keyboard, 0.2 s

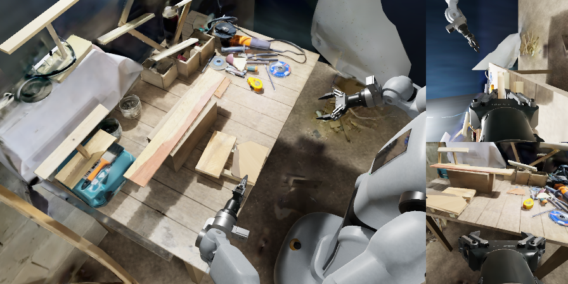R 419 1013 807, -79 57 20, 24 0 97, 102. L 115 1060 514, 41 22 88, -9 98 -20, 17. Camera 1130, -1 84 54, 100 1 0

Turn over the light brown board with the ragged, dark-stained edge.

L> f2 s1 z13
